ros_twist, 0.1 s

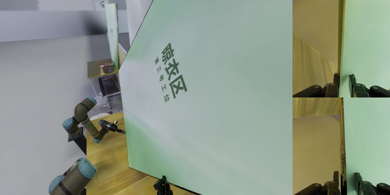R 679 -642 477, 61 69 -39, -38 69 62, 27. L 561 -57 176, 69 -72 -10, -31 -42 85, 18. Camera 509 -753 1195, 32 71 -62, 91 -41 0

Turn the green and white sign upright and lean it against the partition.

right_twist: {linear: {x: -0.001, y: 0.002, z: -0.014}, angular: {x: 0.00, y: 0.00, z: 0.00}}
right_gripper: {position: 0.000}
left_twist: {linear: {x: -0.006, y: 0.001, z: -0.014}, angular: {x: 0.00, y: 0.00, z: 0.00}}
left_gripper: {position: 0.000}
